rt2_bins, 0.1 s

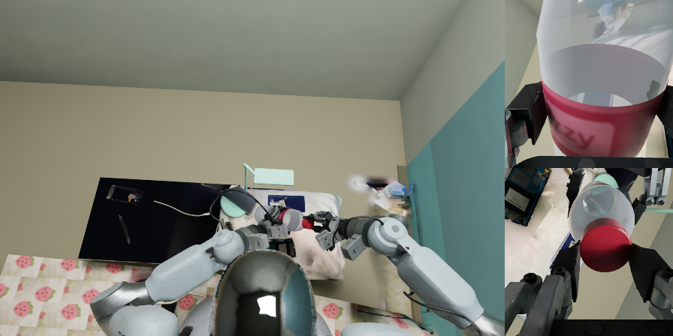R 373 -147 292, 32 58 -75, 58 50 64, 37. L 409 -98 213, 52 -67 -54, -82 -21 -53, 73. Camera 31 14 1390, 43 3 -90, 6 -100 0

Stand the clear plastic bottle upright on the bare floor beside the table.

0 128 128 128 128 128 128 255 128 127 128 128 128 128 166
